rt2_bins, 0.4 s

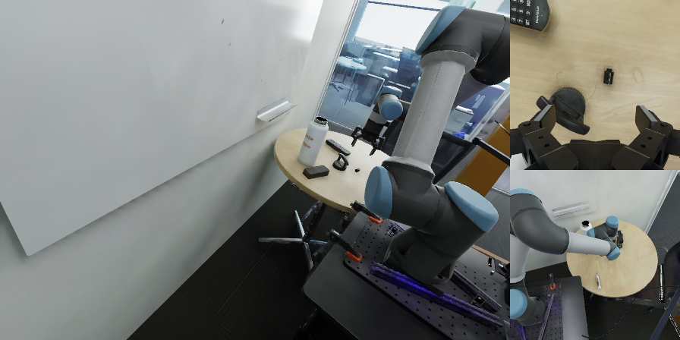R 543 335 126, 0 0 -100, -8 -100 0, 85. Camera -681 169 625, 71 42 -56, 61 -77 20

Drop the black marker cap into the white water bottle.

0 128 128 128 127 129 128 0
